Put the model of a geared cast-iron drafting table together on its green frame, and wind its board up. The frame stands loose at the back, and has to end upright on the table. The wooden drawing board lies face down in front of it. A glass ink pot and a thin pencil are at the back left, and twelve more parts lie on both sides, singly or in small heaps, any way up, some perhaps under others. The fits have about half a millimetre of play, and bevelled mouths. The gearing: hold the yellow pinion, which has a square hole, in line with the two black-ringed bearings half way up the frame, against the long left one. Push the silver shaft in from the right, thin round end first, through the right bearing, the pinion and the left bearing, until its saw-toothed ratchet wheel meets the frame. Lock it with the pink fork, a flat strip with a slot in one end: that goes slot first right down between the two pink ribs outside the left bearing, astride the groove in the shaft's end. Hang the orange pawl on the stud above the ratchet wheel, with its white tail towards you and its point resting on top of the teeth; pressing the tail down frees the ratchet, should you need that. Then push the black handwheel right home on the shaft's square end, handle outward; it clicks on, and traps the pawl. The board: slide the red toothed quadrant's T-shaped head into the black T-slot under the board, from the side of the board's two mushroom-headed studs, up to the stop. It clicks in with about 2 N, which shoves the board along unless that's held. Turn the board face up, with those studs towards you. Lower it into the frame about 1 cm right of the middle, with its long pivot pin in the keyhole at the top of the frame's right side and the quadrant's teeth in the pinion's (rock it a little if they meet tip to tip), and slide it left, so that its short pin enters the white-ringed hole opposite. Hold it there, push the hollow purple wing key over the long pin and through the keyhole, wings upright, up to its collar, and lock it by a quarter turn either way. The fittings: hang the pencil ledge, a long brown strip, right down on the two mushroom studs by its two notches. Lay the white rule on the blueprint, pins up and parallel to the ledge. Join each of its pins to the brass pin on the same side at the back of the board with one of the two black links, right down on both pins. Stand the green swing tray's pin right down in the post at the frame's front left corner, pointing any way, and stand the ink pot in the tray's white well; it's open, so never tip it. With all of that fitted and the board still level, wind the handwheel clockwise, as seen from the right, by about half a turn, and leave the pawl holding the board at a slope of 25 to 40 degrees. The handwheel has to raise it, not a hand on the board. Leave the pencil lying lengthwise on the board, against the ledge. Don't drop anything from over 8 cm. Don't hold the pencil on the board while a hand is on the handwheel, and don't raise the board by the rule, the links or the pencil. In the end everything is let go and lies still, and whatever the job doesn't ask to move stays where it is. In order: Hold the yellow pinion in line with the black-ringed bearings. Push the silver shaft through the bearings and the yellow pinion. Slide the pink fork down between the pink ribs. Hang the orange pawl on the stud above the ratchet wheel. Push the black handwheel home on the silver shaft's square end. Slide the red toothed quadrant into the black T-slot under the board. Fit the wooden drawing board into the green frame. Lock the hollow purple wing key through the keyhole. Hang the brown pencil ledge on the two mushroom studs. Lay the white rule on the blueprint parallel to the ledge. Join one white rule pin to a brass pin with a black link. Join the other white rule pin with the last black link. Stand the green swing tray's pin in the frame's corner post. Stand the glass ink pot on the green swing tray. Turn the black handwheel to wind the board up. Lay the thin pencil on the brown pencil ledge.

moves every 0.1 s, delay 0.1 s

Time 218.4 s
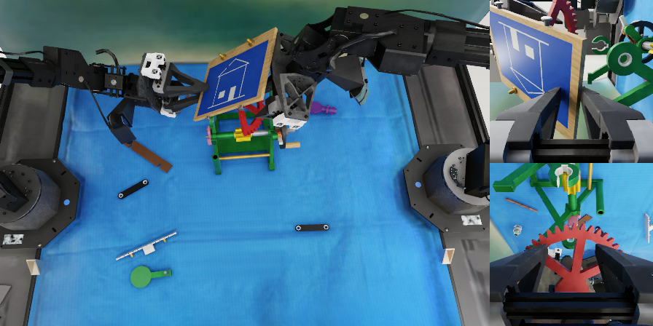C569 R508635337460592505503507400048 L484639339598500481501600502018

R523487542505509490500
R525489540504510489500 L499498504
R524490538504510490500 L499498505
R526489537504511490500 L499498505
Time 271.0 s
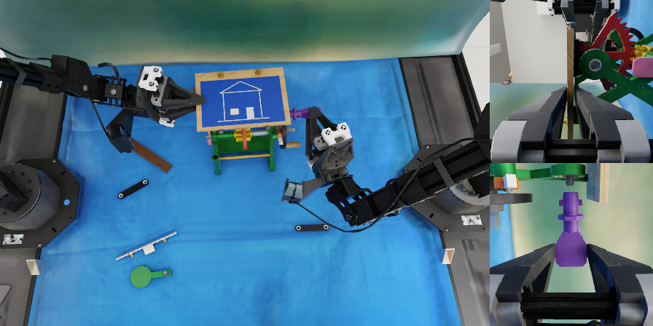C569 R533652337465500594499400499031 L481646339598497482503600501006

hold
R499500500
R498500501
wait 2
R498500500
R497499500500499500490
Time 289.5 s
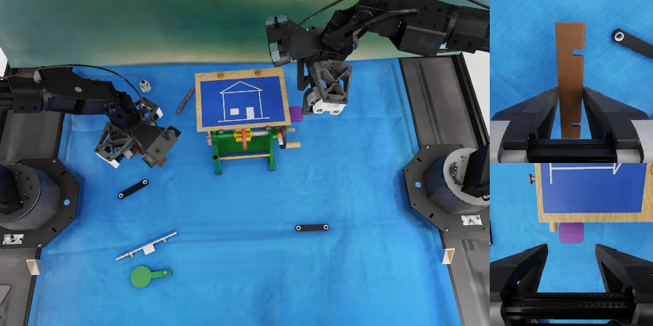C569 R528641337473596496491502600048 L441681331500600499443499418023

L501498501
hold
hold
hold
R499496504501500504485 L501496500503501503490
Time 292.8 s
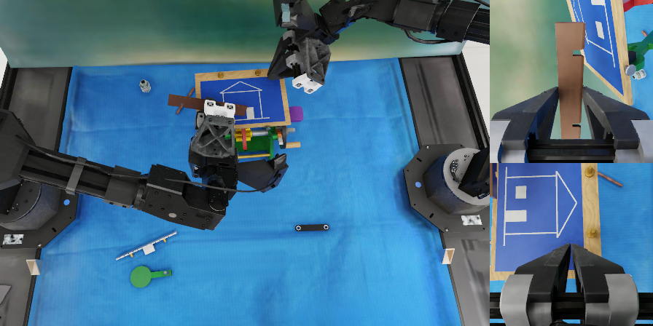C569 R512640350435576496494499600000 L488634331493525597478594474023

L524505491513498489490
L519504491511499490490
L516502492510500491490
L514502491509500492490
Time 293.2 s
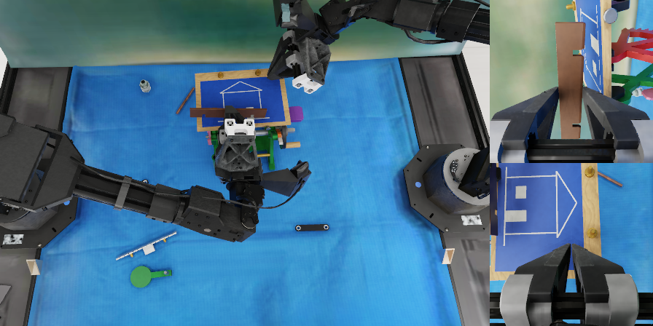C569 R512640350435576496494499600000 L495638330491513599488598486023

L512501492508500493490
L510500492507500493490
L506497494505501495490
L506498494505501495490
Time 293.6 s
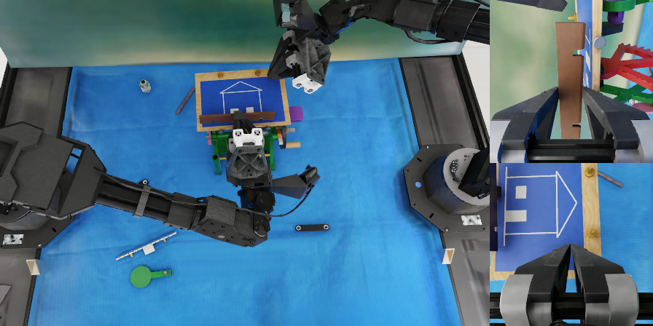C569 R512640350435576496494499600000 L498640329490507599493599492023

L506498493505501495490
L507499492505501494490
L507500493505501494490
L505499495504501496490
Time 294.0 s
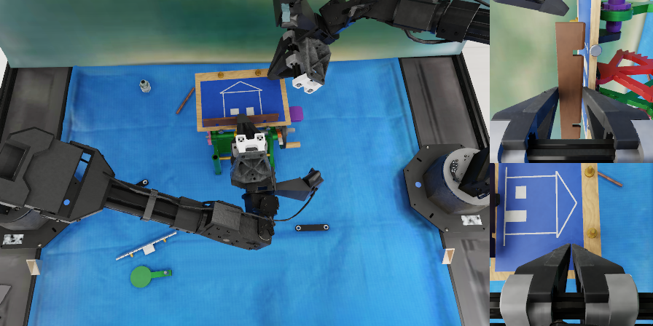C569 R512640350435576496494499600000 L500641328490503599498600496023

L503497496503501497490
L501497497
L501496497
L501496497
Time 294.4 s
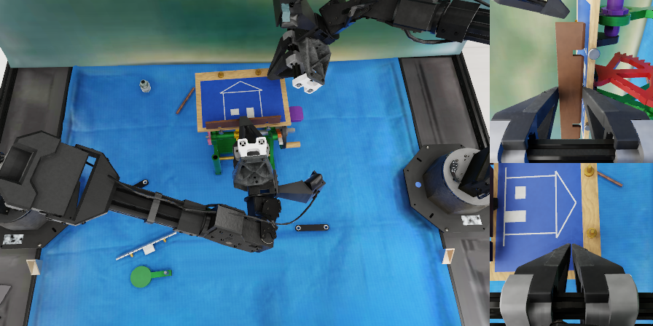C569 R512640350435576496494499600000 L500641327490502599498600498023

L501496497
L501497497
L500497498
L500498498
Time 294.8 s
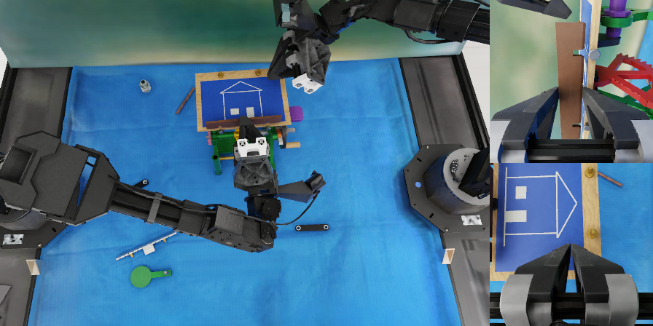C569 R512640350435576496494499600000 L500641327491501600500600499023

L500498499
L500498498
L500499499
hold
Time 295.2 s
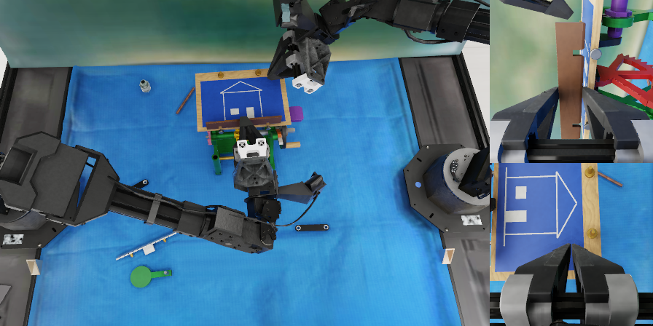C569 R512640350435576496494499600000 L500641327491501600500600499023

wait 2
R500504499
R500508500
R501511500
R501510499
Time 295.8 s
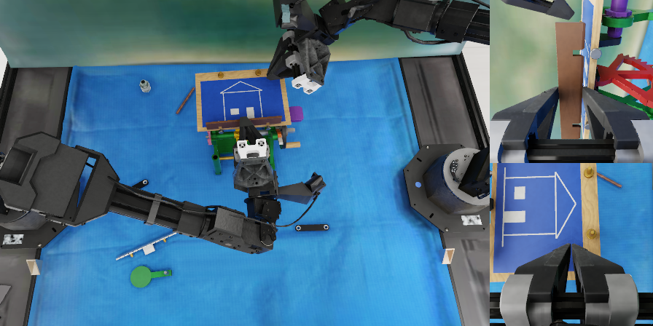C569 R512641351435576497494499600000 L500641327491501600500600499023

R502510498
R503511498499500498500
R503510499500500497500
R504511499500499497500
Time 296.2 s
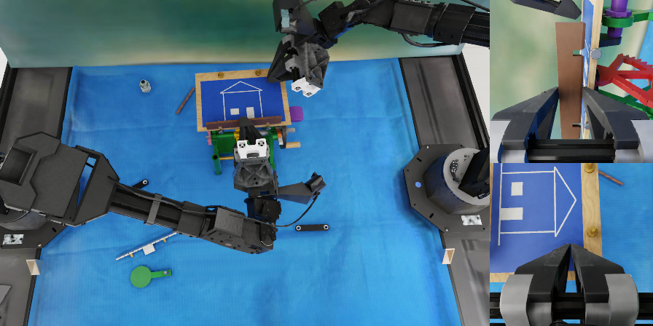C569 R513643351436576497494499600000 L500640327491501600500600499023

R503509499
R502507499
R502505498
R502504499
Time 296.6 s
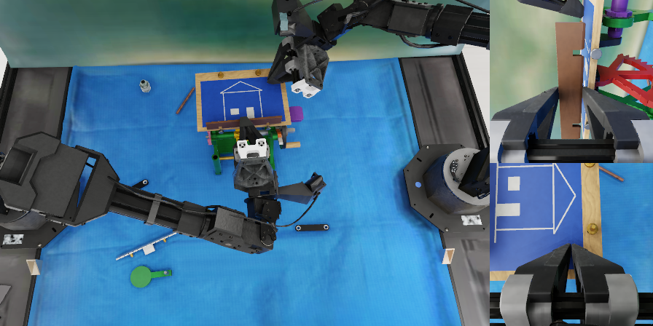C569 R513644351436577497494499600000 L500640327491501600500600499023

R502504498
R502503499
R502503499
R502503499
R502503498
R501502500
R501502500
R501502500
R501502499
R500502499
R500502499
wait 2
L500502499501501501490
L501503499502501502490
L500504499503501502490
L500505499503501503490
L499505499502501502490
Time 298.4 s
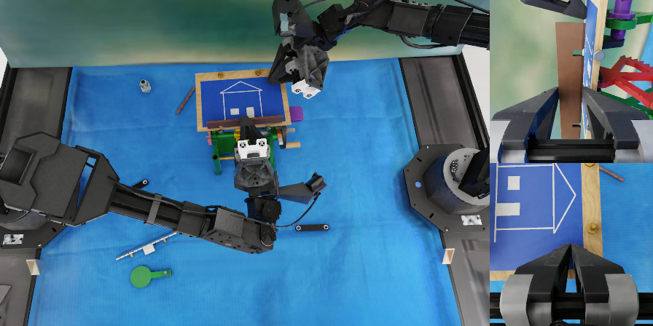C569 R513644351436577497494499600000 L501640327492499600500600501023

L499504499
L499504499
L499503499
L499504499
L499504499
L500505499
L499507499
L500508499
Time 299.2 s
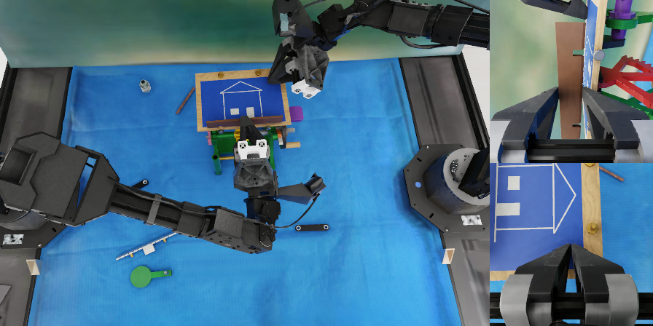C569 R513644351436577497494499600000 L501640327492498600499600502023

L500509499
L500509499
L500509499
L500509499
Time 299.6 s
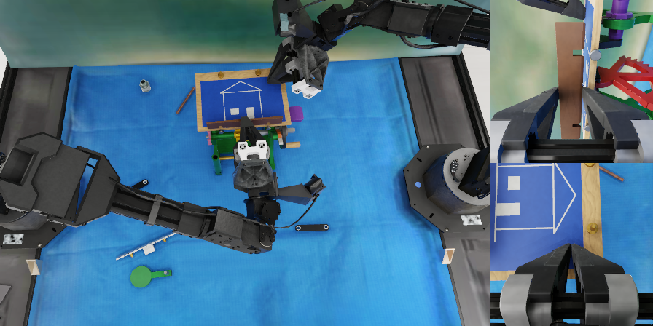C569 R513644351436577497494499600000 L501641327492498600500600502023

L499509499
L499508499
L500508499
L500507499
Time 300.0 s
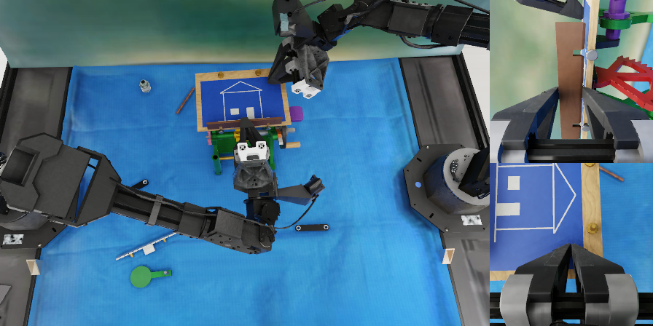C569 R513644351436577497493499600000 L501641327493498600499600502023

L499507499
L499506500
L499505500
L500503501
hold
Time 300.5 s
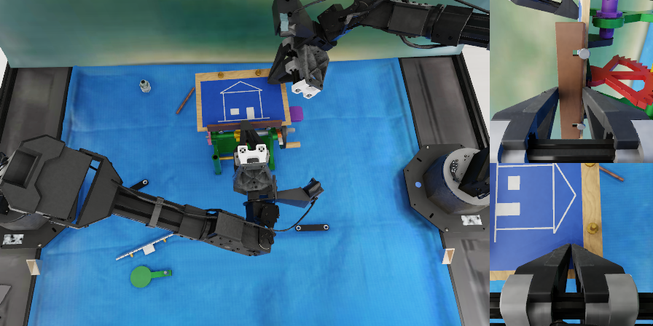C569 R513644351436577497493499600000 L501643326493498600498600502023

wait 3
L500500501
L500501501499499500490
L499502501
L499503501
L500503501499500499490
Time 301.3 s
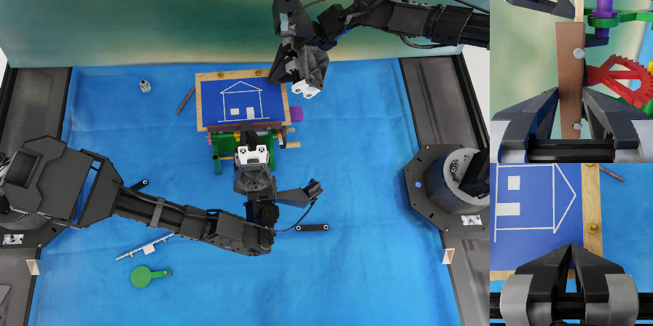C569 R513644351436577497493499600000 L501644326493498600498600502023

L500504501
L500502501
L499501501
hold
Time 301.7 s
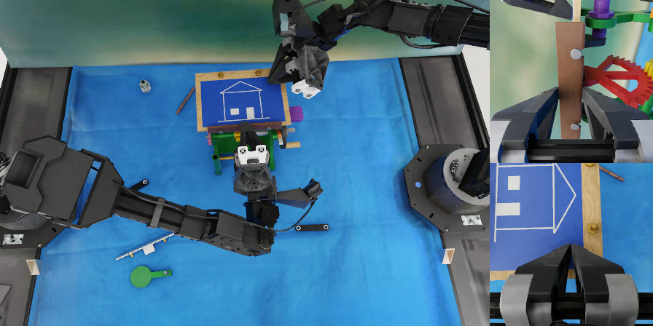C569 R513644351436577497493499600000 L501645326493499600499600501023

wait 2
R501496500 L499500501499500500520
R500491500 L500500500500500500520
R500489500 L500500501500500500514
R499488500
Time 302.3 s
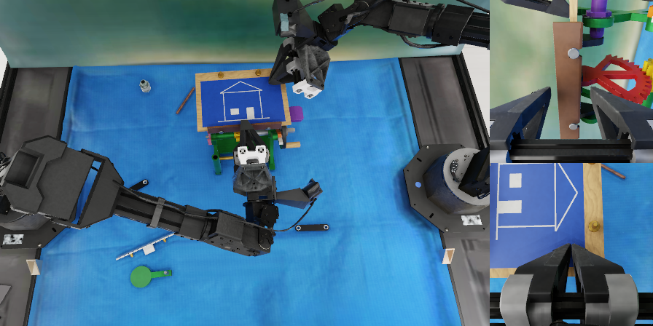C569 R514644350438578496493500600000 L501645326493499600499600500042

R497486502
R496482503502501503500
R495479503502501503500
R495478504502501504500
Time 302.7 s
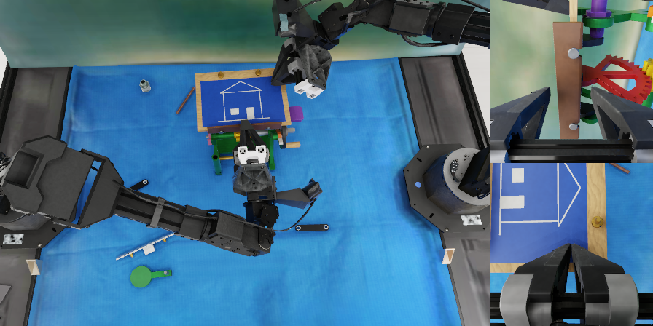C569 R515644350440580495492501600000 L501645326493499600499600500042

R494477504503501505500
R493479504503501505500
R493480503503501505500
R493480504502501505500
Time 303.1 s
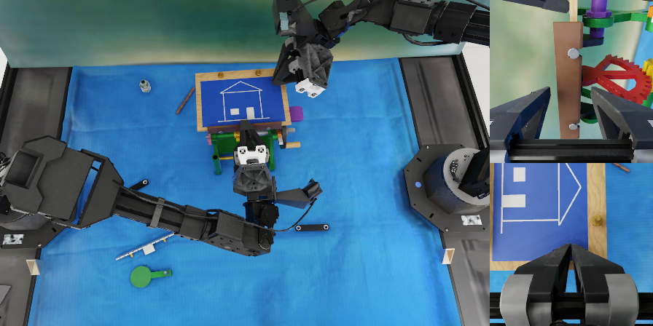C569 R515644350441580495492500600000 L501645326493499600499600500042

R493481503502501505500
R493481504502501505500
R494485503502501504500
R496491502501501503500
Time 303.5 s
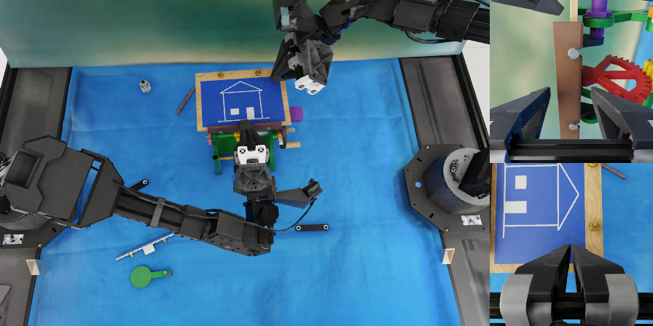C569 R514640351438578496493499600000 L501645327493499600499600501042

R498495500
R499498501
hold
hold
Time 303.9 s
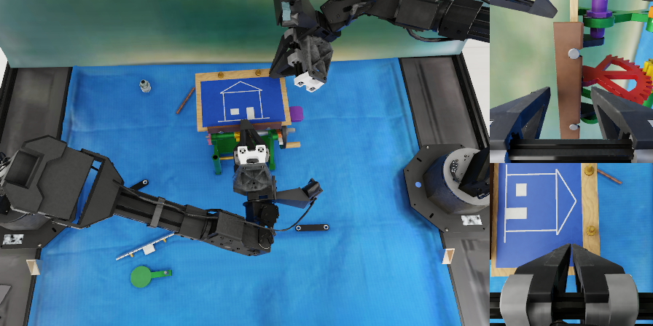C569 R513639351437578497493498600000 L501645327493499600499600501042

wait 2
L500500490
L501499478
L508497471496500497500
L514496467491500494500
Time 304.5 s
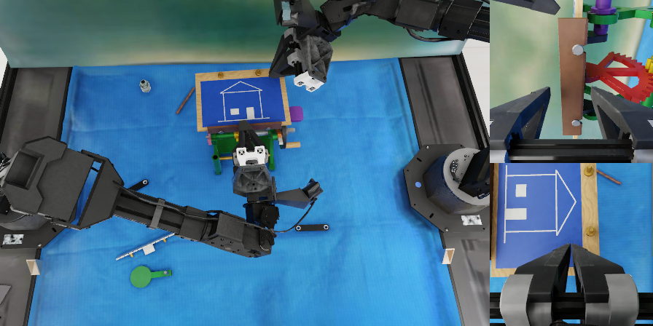C569 R513639351437577497493498600000 L501644323491500600500600500042

L520493480487500491489
L523490496484500489489
L524489504482501487486
L523489508482501486491
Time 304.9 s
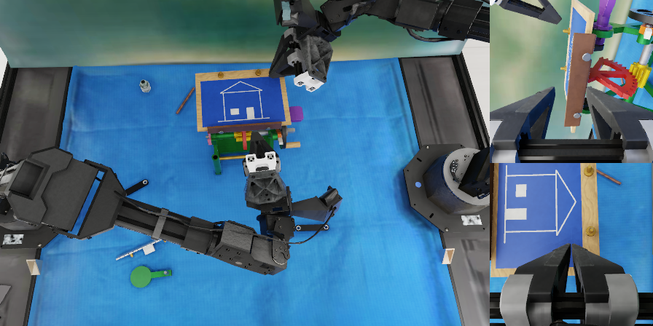C569 R513639351437577497493498600000 L507641319492515599512598486030

L517493497482504487494
L511497485482506487500
L500503472484508488500
L491508464486509490500
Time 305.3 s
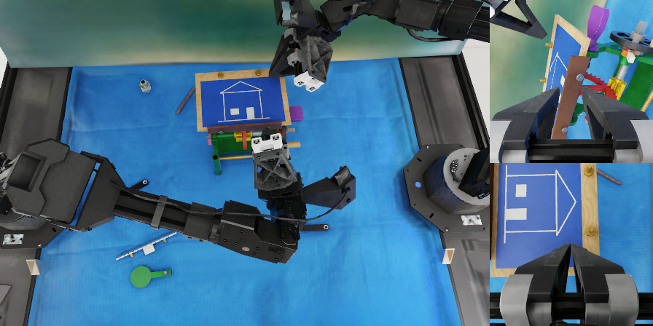C569 R513639351437577497493498600000 L511641319500537593528589465022

L485514458487510493500
L490510469491507496500
L486509473491505496500
L481512474490504496500
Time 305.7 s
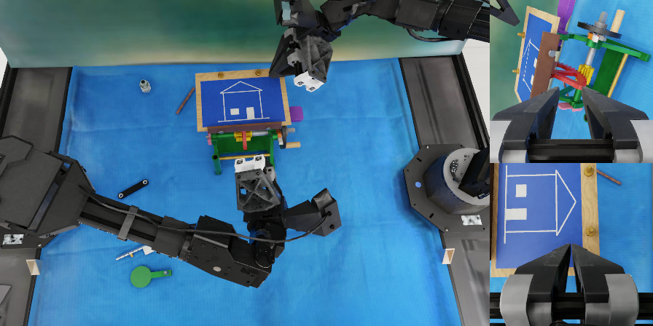C569 R513639351437577497493498600000 L507646308510547588530583453022

L477515469488505495500
L484510473492505497500
L481511474492504498500
L476514476490503497500
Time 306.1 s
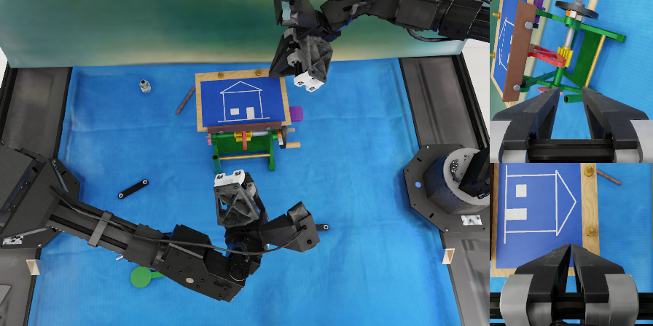C569 R513639351437577497493498600000 L501651300515555582532576444022

L471516474488503497500
L479511478492503498500
L478512479492502499500
L473515480491501498500
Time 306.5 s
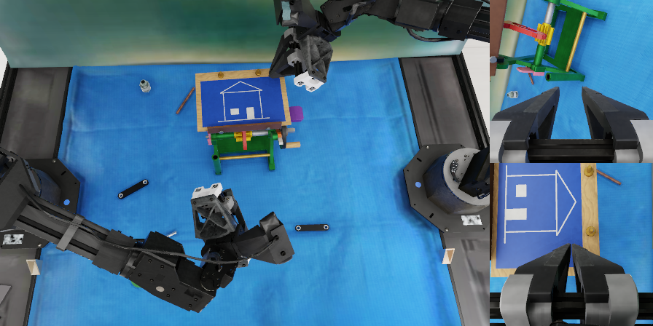C569 R513639351437577497493498600000 L493656294518562576535569436022

L467517478489501498500
L477513482492502499500
L475513484493501500500
L470515484492499500500
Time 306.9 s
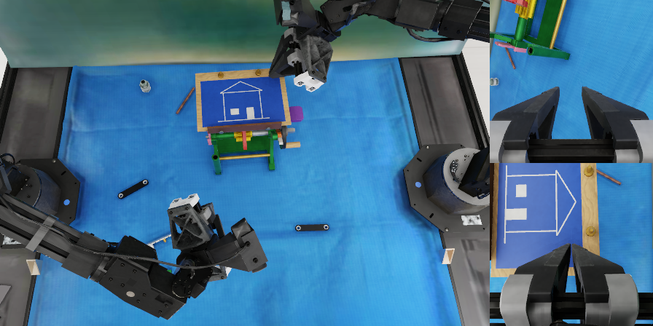C569 R513639351437577497493498600000 L484661289519569570537561430022

L464517483490499499500
L474513485493500500500
L473514487493500500500
L468516489492498501500
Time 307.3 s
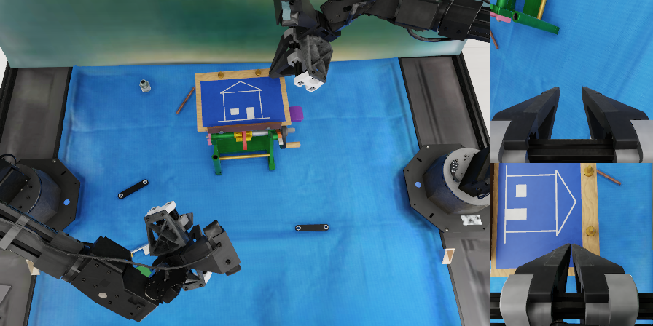C569 R513639351437577497493498600000 L474665285519574564540554426022

L462518488491498501500
L472513489494500501500
L472514489494500501500
L467517488493499502500
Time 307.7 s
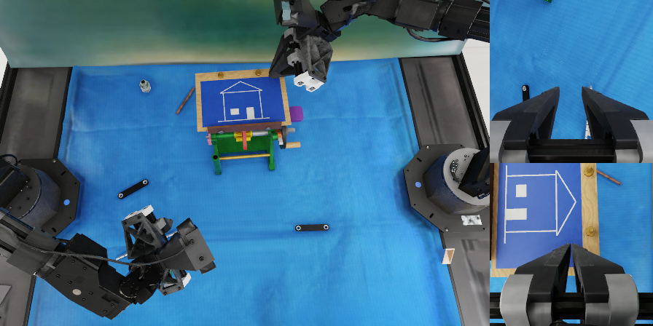C569 R513639351437577497493498600000 L464670283517579558544547423022

L461520486491498503500
L472515489494499503500
L475514487495501504500
L475514485495502505500
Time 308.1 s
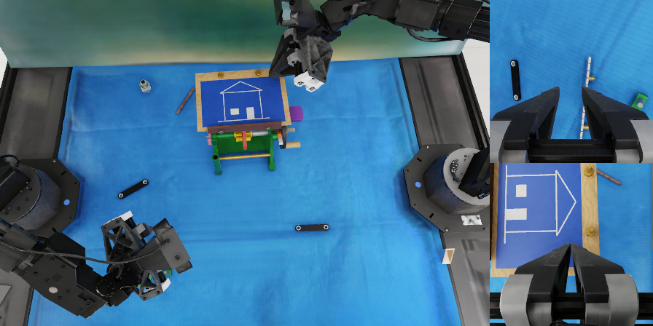C569 R513639351437577497493498600000 L454674279515584552545541421022

L474515483495503505500
L477514485496502505500
L481512488496502504500
L488508492498501503500
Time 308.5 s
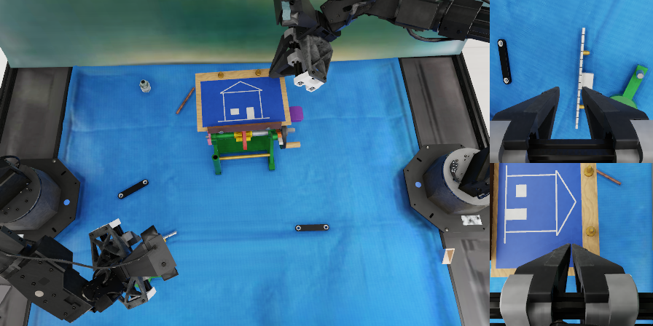C569 R513639351437577497493498600000 L447677275513588547542538418022

L489507493498501503500
L489508493498502503500
L488508492498502503500
L489507491498502503500
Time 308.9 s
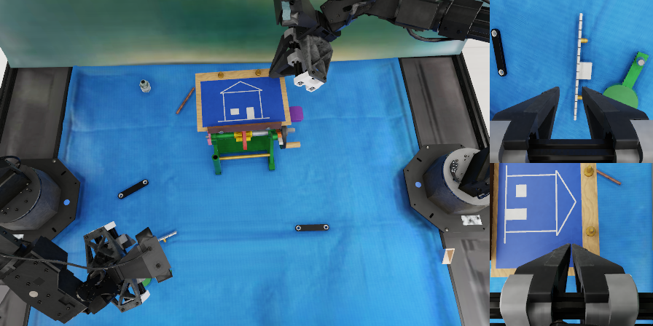C569 R513639351437577497493498600000 L445679273512589544542536417022

L489508493499502503500
L489507493499502503500
L490507493499502503500
L493506495499501503500
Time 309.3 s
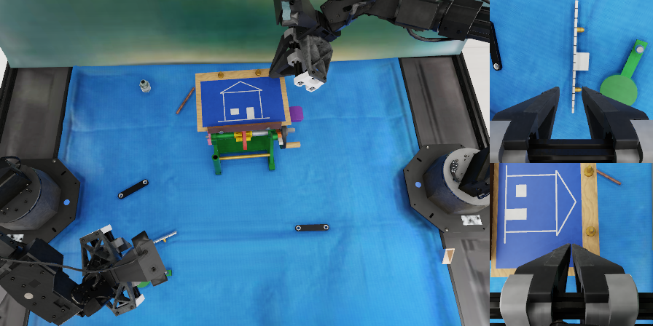C569 R513639351437577497493498600000 L443679272511590543541535416022

L495505496
L496505497
L496505497
L496504498
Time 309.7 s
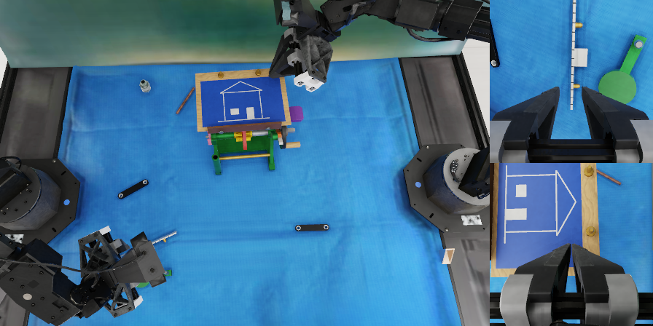C569 R513639351437577497493498600000 L442680271510590542541535416022

L497504498
L497504499
L498503500
L499501501
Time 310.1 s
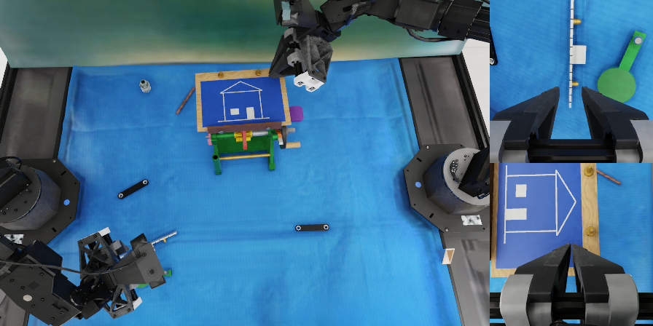C569 R513639351437577497493498600000 L441680271510590542540535415022

hold
hold
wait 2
L501508504501501500500
L502515508
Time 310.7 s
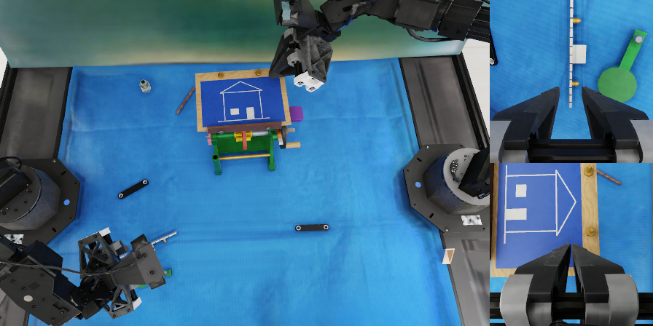C569 R513639351437577497493498600000 L441681271509590542539536415022

L503514508
L503513508
L503511508
L502510508
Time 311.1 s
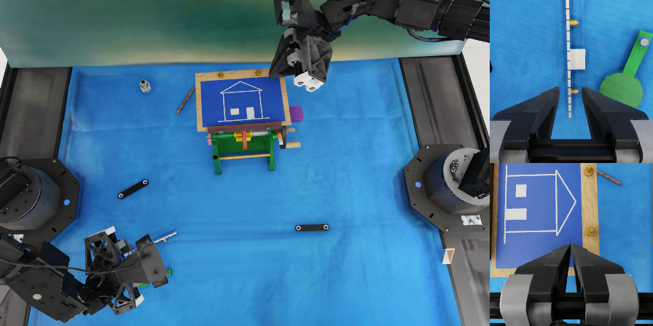C569 R513639351437577497493498600000 L441686273510590542536536414022

L502509508
L502505506
L502505505
L502507505
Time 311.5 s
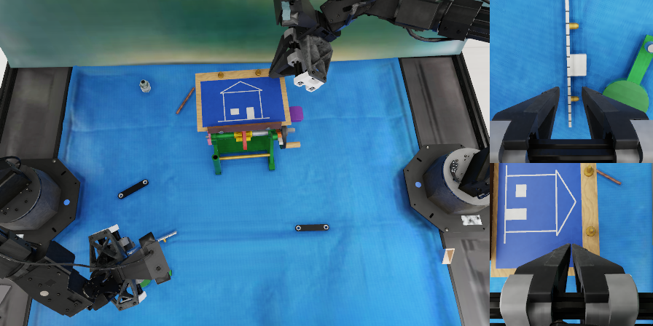C569 R513639351437577497493498600000 L442689274510590542536536414022

L502508505
L502505505
L501502504
L501500503
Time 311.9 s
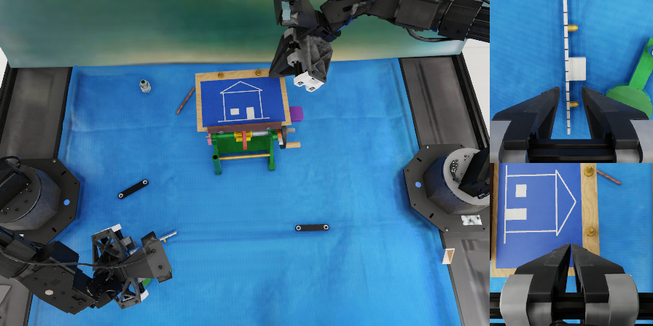C569 R513639351437577497493498600000 L442691274510590542536536414022

L501500503
L501500503
L501500503
L501500502
hold
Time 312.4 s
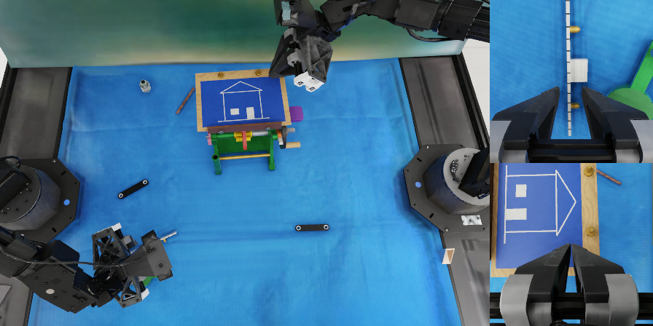C569 R513639351437577497493498600000 L442691275510590542538536415022

hold
hold
hold
L501500500501500500478
L501500500501500500478
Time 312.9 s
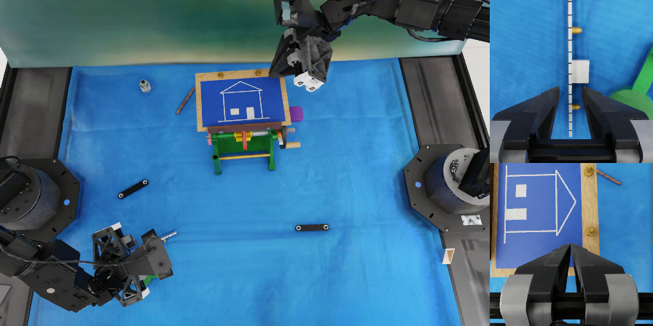C569 R513639351437577497493498600000 L442691275510590543538536415010

L500500500500500500491
hold
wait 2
L500492499
L500484499
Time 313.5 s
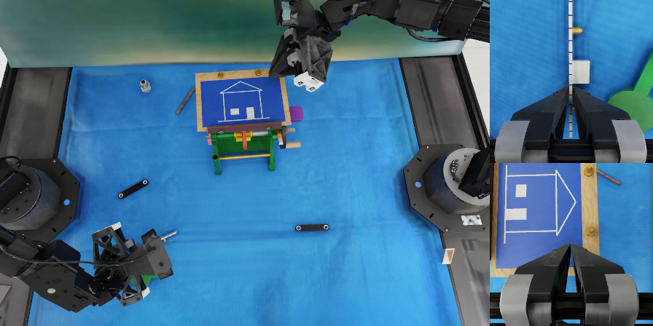C569 R513639351437577497493498600000 L442691276509590543538537415002

L501475498
L503470496
L503472496
L503475497
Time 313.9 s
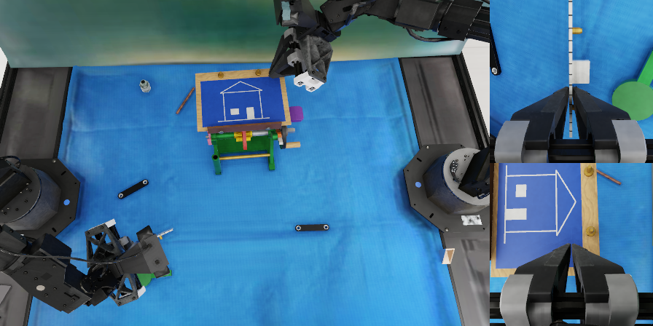C569 R513639351437577497493498600000 L441683276509590544539537416002

L503484497
L503491497
L503495497
L503496496
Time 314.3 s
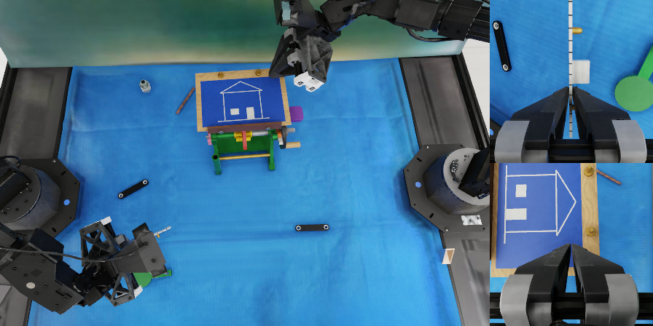C569 R513639351437577497493498600000 L441680276509590544539537416002

L503497497
L501498498
hold
hold
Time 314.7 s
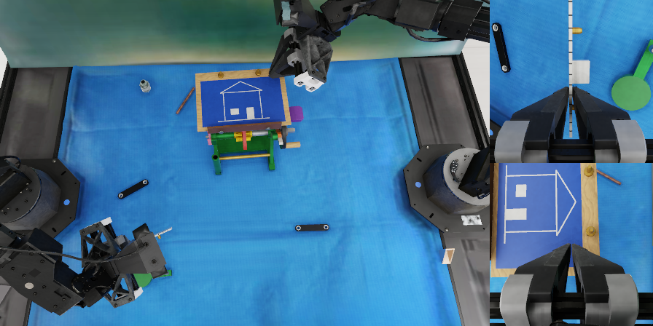C569 R513639351437577497493498600000 L442679275510590543539536415002

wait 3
R504499487499501498500 L504498499497499503499
R507498475498501496500 L508496499495498505499
R513498464498501495500 L512493501492495507499
R517499460498501494500 L515492502490494507499
R519500460498502494500 L516492501490494507499
